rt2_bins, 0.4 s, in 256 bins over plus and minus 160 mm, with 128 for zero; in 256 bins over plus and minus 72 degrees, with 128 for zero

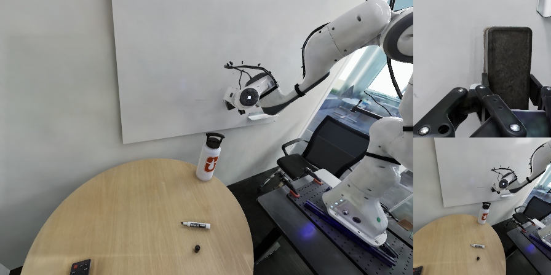R 653 117 352, 71 -58 -40, -62 -24 -75, 48. Camera -10 800 671, 66 -53 -54, -50 -84 21

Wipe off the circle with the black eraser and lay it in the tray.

0 127 33 123 143 154 126 231
